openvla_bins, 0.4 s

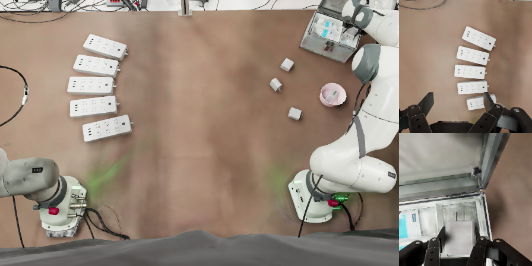R 746 -496 1345, 7 15 99, 87 48 -13, 49. L -565 -451 912, -3 32 95, 100 -6 5, 86. Camera 1210, 1 -34 -94

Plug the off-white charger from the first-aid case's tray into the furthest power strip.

119 118 82 128 127 130 25 161 136 138 128 141 124 138
